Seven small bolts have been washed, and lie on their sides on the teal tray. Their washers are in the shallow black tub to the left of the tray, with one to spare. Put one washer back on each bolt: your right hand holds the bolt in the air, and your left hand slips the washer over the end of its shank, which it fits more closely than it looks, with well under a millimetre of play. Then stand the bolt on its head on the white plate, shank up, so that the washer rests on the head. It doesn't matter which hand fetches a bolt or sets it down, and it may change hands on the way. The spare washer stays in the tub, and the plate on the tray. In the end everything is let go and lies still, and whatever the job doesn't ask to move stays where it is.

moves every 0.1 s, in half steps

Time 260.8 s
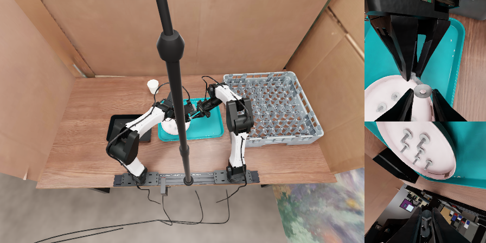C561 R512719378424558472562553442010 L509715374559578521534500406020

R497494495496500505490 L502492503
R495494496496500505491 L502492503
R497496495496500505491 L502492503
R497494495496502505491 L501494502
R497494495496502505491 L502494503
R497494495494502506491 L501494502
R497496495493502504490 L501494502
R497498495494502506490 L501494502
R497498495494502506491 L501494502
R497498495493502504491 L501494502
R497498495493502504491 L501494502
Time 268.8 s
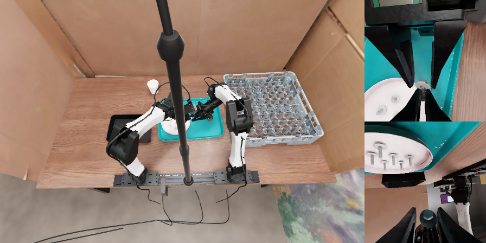C561 R511717375423553466535490407023 L510714374560577522534500406003

L498498504
L499496503
L499498503
R521490505500500500511 L489496502492492510498
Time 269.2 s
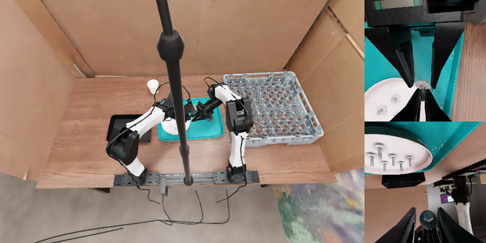C561 R512717374423553465535489407026 L509714373559578521534499406003

R541482514502500499511 L479494502482484519498
R559478520517496493505 L481496518479478526498
R576478524532492486500 L486508533483474528498
R573480509540484478500 L482532534481470532498
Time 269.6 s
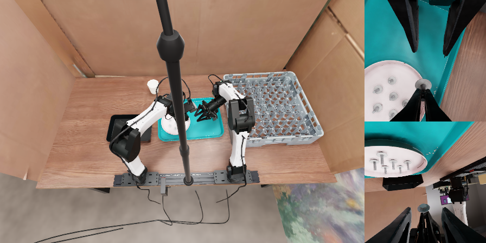C561 R519716375426557464535488407033 L505714372545588514544491411003

R567476499546480472500 L477542530479468536498
R561468490549476469500 L476540533481466537498
R562470488548476468500 L477538534485466534498
R565480485545476467500 L477542534486466536498
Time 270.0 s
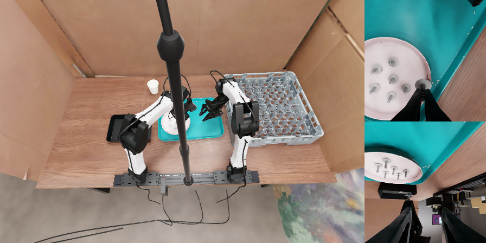C561 R526713373438573470545500410033 L501720374525597507559490420003

R567488481541476465500 L476546533487466538498
R566488480540474463500 L476560533490466538498
R563486482536476464500 L477566530492468534498
R550488488529480471500 L482554524496476527498
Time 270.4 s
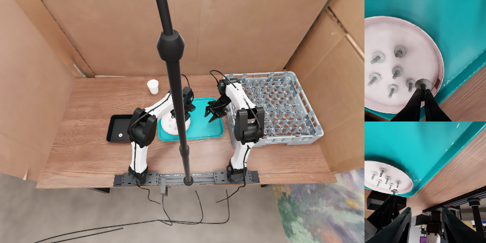C561 R534712370454586476555506416033 L498729377507600501572495430003

R547490490527482475500 L489548519500484517498
R541492489523482477500 L495540518502492511498
R537488487522482478500 L497542514502496506498
R532486490521484481500 L497546509500498507498
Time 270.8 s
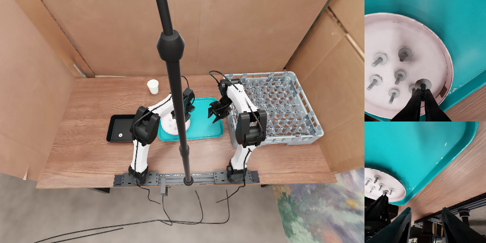C561 R539712369464591480561506421033 L498733379504600502575499434003

R524486493519488485500 L493544500497498507498
R522488493517486486500 L492542498496500508498
R523486492516486484500 L493540500497500507498
R525486490518484483500 L494540502497500507498
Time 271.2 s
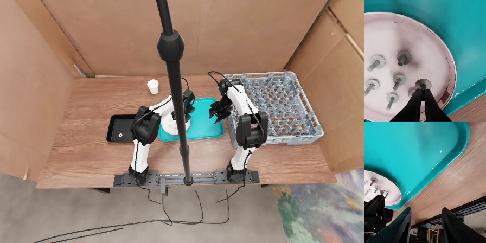C561 R542712368470594482565506424033 L498735379503600503575499434003

R527486489519484482500 L492540498496500508498
R527486489519484482500 L493542497494500506498
R523486492517488486500 L494538499496500505498
R517488493513490491500 L493532497496500505498
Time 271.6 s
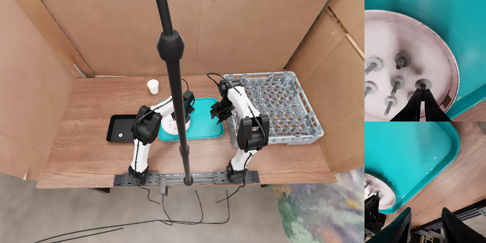C561 R544712367477596485569505428033 L498738379503600502575499434003

R512488497510492493500 L493528497496500505498
R508488497509494496500 L494526499496500505498
R508488497509496496500 L494526499496500505498
R508488497509496496500 L494524499496500505498
R508488497509496496500 L494526499496500505498
R506488498509496496500 L494524499
R506488498509496496500 L494526499496500505498
R506488498509496496500 L494526499496500505498
R506488498509496496500 L494526499496500505498
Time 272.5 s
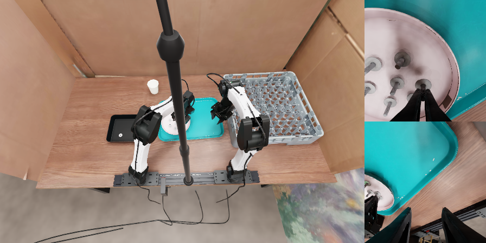C561 R545712367478597486570505429033 L497738378503600502575499434003

R506488498509496496500 L494526499496500505498
R505490497508496497500 L494524499496500505498
R503494498 L494520499
L496512501
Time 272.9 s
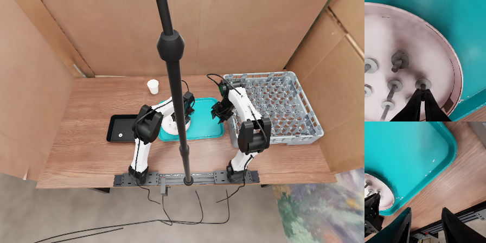C561 R545710367480597489571507430033 L497740378502600500575499434003

L497508502
L497508502
L497508502
L497508502
L496506501
L498502501
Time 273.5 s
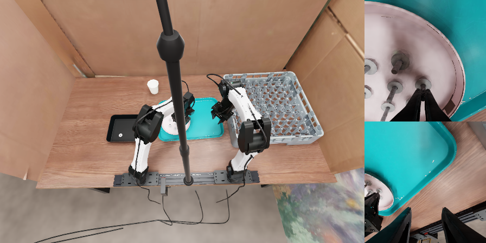C561 R545711367480597489571507430033 L497741378501600500575500434003

L498502501
hold
L500498500501500502520
L500496500501500502520
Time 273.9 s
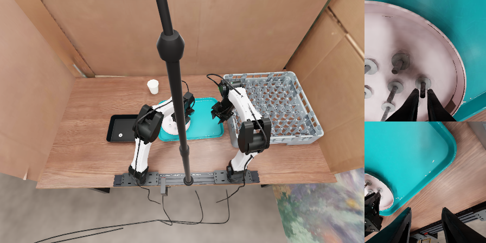C561 R545710366480597489571507430033 L497741378500600500575500434015

R516498494507492488500 L502476499500500500513
R530494487512484478500 L502456499
R542490484516478470500 L497428499
R549490486517474464500 L498404508508500494500
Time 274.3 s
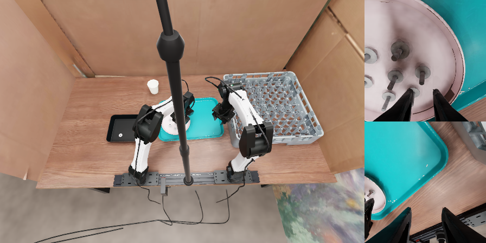C561 R549709364490599494577504436033 L495738376497600496575500434021

R540496492512482471500 L501414512512500492500
R528502498507490481500 L485408510515500490500
R516504502502496489500 L467404501513500491500
R508504502498498494500 L463412498512500492500
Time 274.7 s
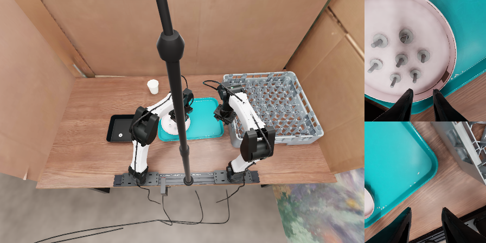C561 R552709363499600498581499441033 L493729375498600498575500434021

R506502501 L452420496510500493500
R504502502 L447434490507502496500
L447442485505502497500
L460452491505502497500
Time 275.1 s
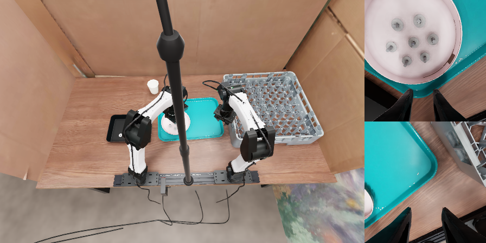C561 R553709363500600498581499442033 L486721373499600499576500435021

L467456491505504497500
L469460490504502495500
L469460490504502495500
L471460493507502496500
